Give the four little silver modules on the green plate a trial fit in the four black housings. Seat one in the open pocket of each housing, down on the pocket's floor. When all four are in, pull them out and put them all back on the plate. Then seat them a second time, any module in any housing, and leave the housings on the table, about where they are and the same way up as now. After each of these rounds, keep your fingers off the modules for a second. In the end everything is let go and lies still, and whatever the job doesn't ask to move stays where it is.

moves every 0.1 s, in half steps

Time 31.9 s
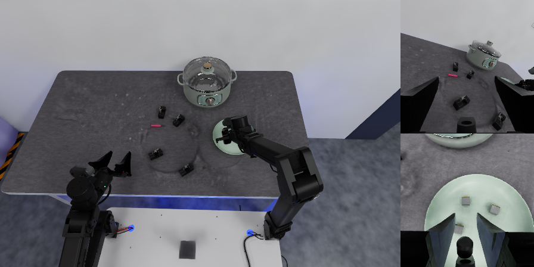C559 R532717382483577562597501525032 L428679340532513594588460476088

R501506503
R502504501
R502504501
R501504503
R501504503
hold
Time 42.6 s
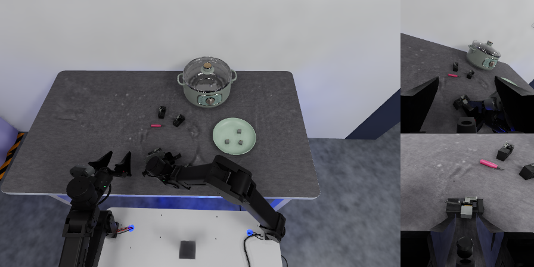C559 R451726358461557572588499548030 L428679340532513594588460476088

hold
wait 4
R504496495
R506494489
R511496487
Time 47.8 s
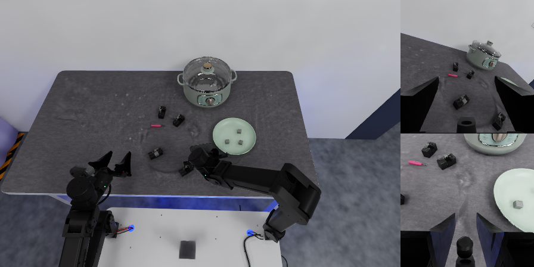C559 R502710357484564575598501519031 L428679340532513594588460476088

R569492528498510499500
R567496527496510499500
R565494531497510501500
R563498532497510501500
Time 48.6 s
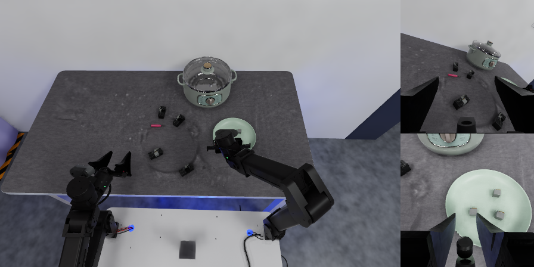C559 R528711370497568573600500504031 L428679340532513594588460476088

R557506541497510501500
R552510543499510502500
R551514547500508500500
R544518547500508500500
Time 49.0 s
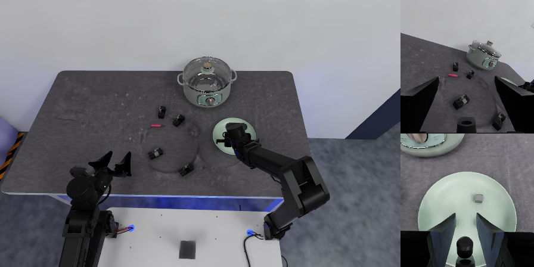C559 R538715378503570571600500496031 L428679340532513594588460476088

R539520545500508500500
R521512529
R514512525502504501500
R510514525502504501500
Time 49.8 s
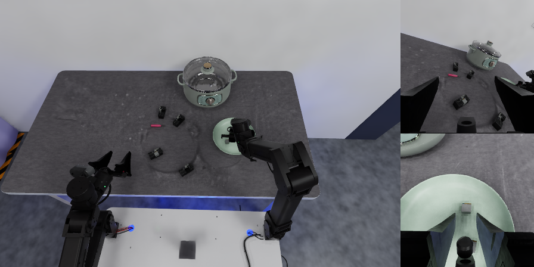C559 R544723386507572569600499491031 L428679340532513594588460476088

R502506511
R502504511
R502504511
R500504511
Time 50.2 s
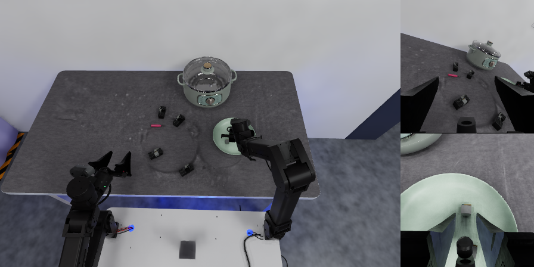C559 R545725387508572569600499490031 L428679340532513594588460476088

R500506511
R503506510
R502500507
R500494506
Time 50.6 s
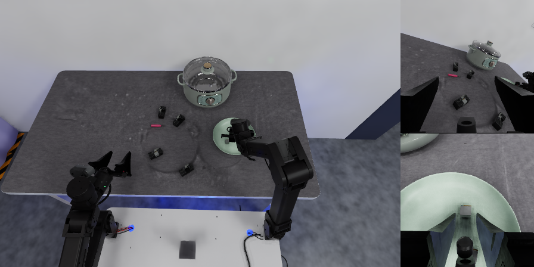C559 R545727388508572569599499490031 L428679340532513594588460476088

R499494504
R499494504
R499496502
R499496502
R499496502
hold
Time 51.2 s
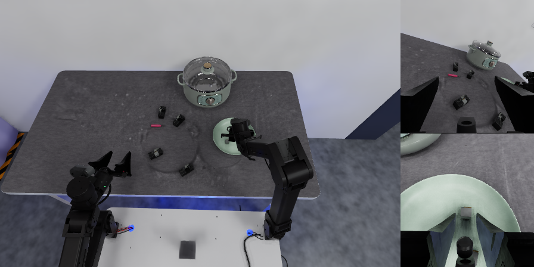C559 R545726388508571570599499490031 L428679340532513594588460476088

hold
R500498500500500500478
R500498500500502500478
R500498500500502500487
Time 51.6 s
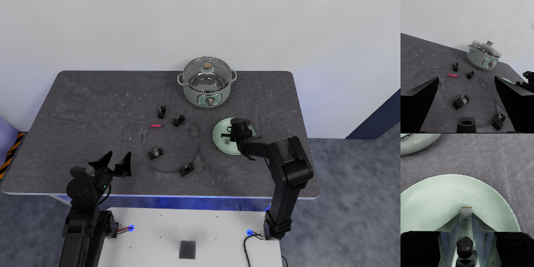C559 R545726388508571570599499489017 L428679340532513594588460476088

R502498501500502500493
R501488498500500500493
R500478496500500500493
R487464495502490501490
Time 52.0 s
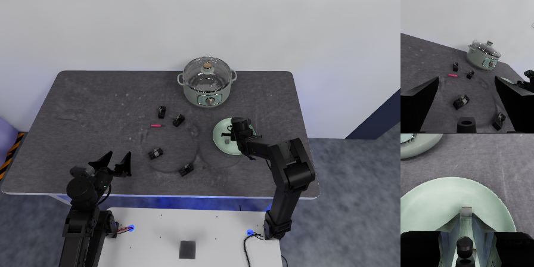C559 R545724388508571570599499489017 L428679340532513594588460476088

R474460495504482501490
R451464501505472504490
R435472503503468503490
R426478509504466501490
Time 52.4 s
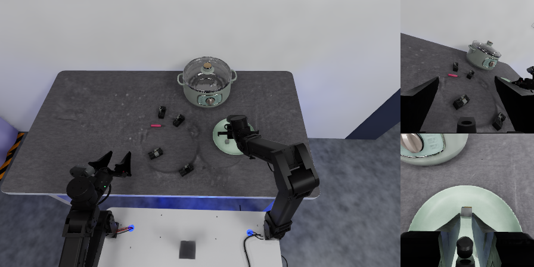C559 R537717389496569573600501504016 L428679340532513594588460476088

R427478511506466502490
R427484513506466502490
R424488514505464504490
R423490516505464504490
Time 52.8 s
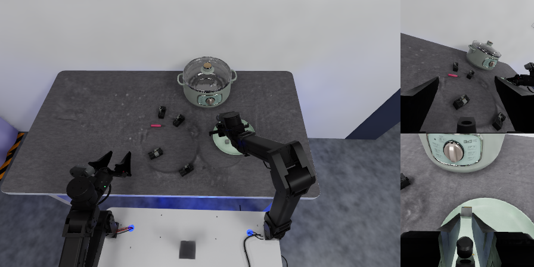C559 R524713391480566573597502525016 L428679340532513594588460476088

R422492515506464502490
R422494515506466502490
R420496515507466503490
R422498515507466505490
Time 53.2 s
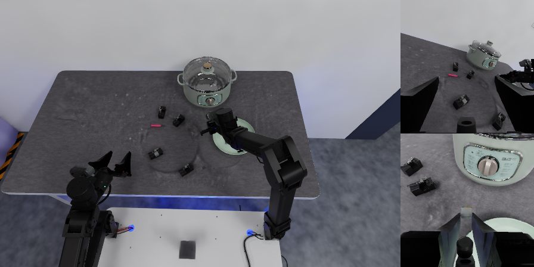C559 R512712394467563570591502541016 L428679340532513594588460476088

R423498516505464504490
R422500515505464504490
R422504513506464502490
R425510512506466502490
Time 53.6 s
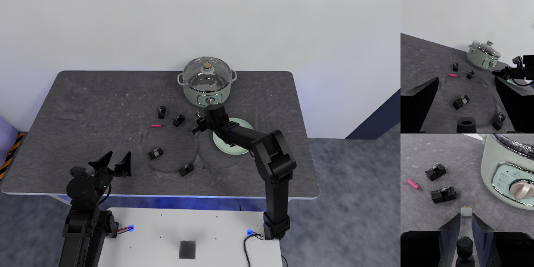C559 R496711398450559563579502561016 L428679340532513594588460476088

R429510512506468502490
R453508506504478501490
R460508504501480503490
R461510507501480503490
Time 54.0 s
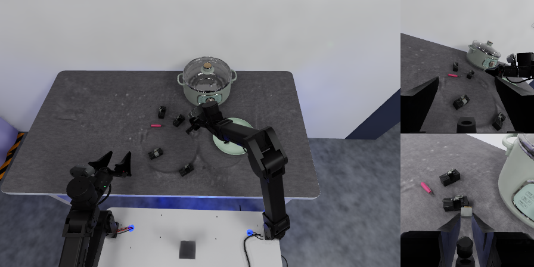C559 R487712400441557558570501571016 L428679340532513594588460476088

R471514504499484502490
R475516499500486500490
R474514501500488500490
R478512500500488500490
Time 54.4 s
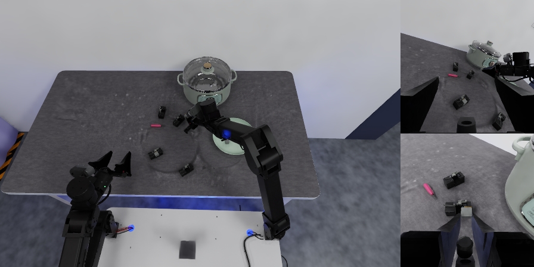C559 R483713402438556555566500575016 L428679340532513594588460476088

R482514497499490502490
R482516497499490502490
R483516500499492502490
R483514500499492502490
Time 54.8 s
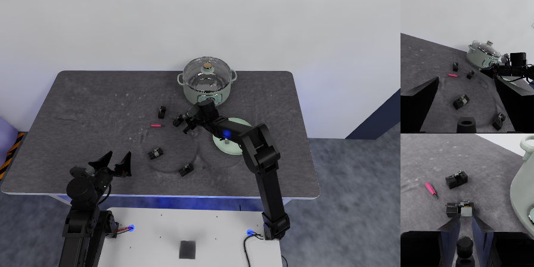C559 R481715402436556553563500577016 L428679340532513594588460476088

R485512501
R485512499
R490510498
R493508497
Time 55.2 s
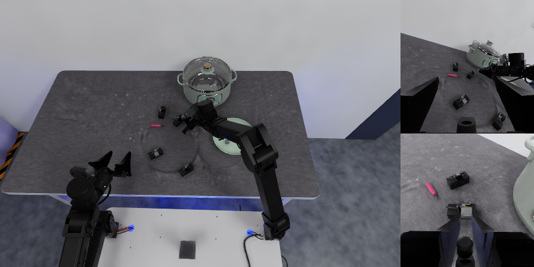C559 R480716403435556552563500578016 L428679340532513594588460476088

R494506498
R493506497
R493506497
R494508498
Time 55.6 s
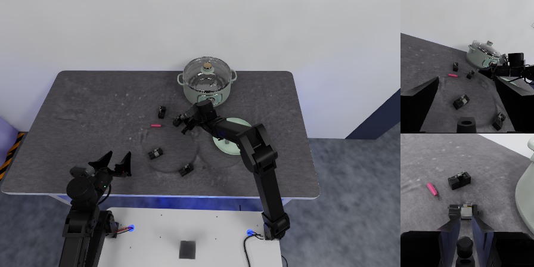C559 R479716402434556551562500579016 L428679340532513594588460476088

R497506497
hold
hold
hold
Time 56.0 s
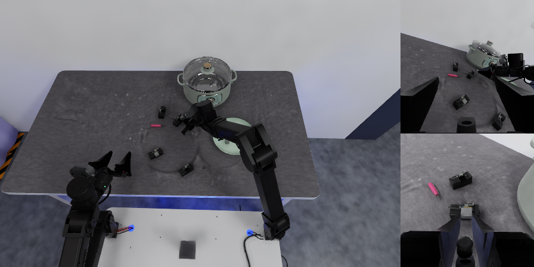C559 R479717402434555550561501579016 L428679340532513594588460476088

hold
R492506503
R486512510
R488518510501498498490
R491522507
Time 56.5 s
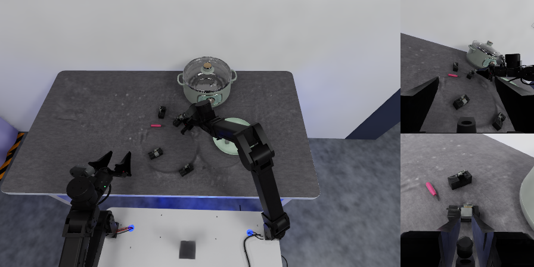C559 R477719404434556550561501580016 L428679340532513594588460476088

R496516505
R499512504
R498508506
R499506504
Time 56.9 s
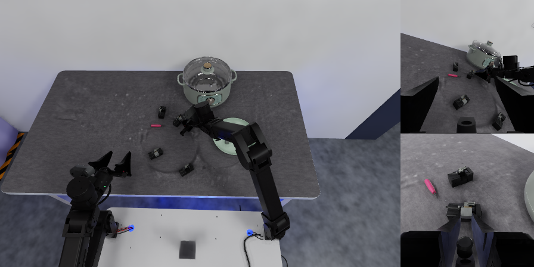C559 R476722404434556550560500580016 L428679340532513594588460476088

R499508504
R499512504
R499516504
R499516504
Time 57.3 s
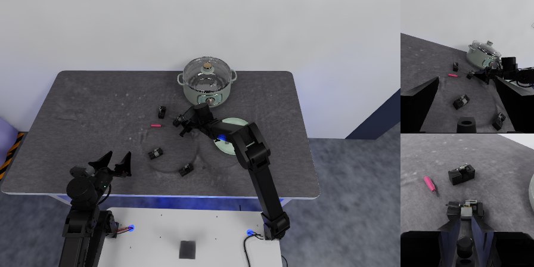C559 R476724404433556549560501580016 L428679340532513594588460476088

R499508504
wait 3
R504502501
hold
hold
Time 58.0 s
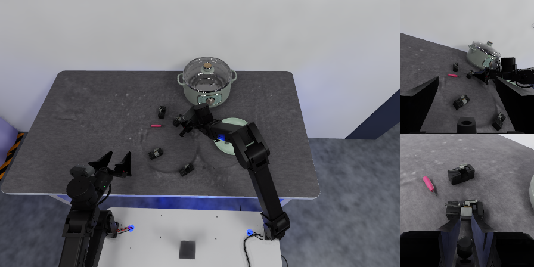C559 R475725404433555550560500580016 L428679340532513594588460476088

R502500501500500500516
R500502500498500499516
R501502498498498499512
hold
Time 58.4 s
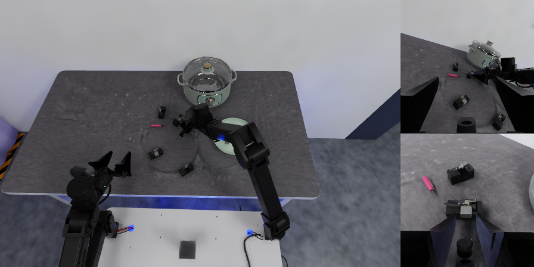C559 R475725404434556550560500580031 L428679340532513594588460476088

hold
hold
hold
hold
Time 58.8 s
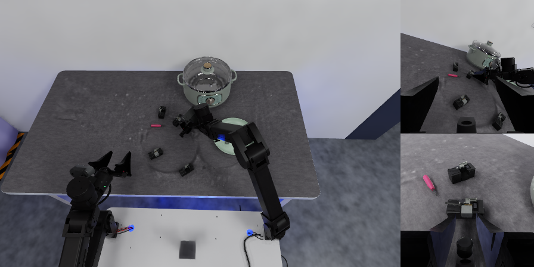C559 R475725404433556549559501580031 L428679340532513594588460476088

hold
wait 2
R505490498
R511480493
R530472483501498498500
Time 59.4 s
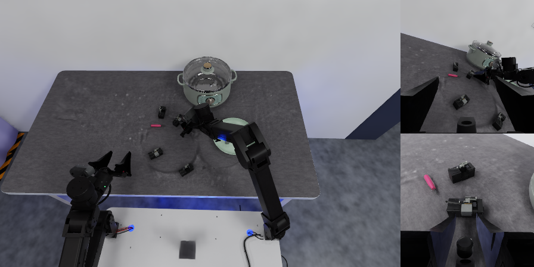C559 R477724403433557548559501581031 L428679340532513594588460476088

R543468478499494497500
R559474475498492495500
R564480471497492492500
R568484468497490492500
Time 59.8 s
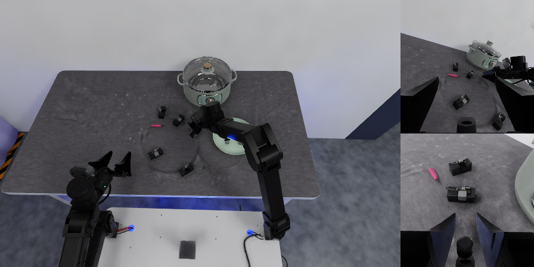C559 R488719399433560545556500583031 L428679340532513594588460476088

R567486465497488492500
R568490466497488492500
R568490466497490492500
R567492465497488492500
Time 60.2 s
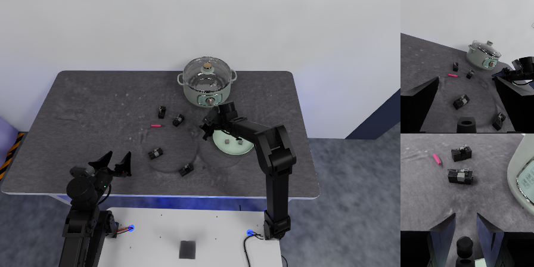C559 R501718393434564539551500586031 L428679340532513594588460476088

R567492465498488493500
R567494465498488495500
R567494465496488494500
R567494465497488492500
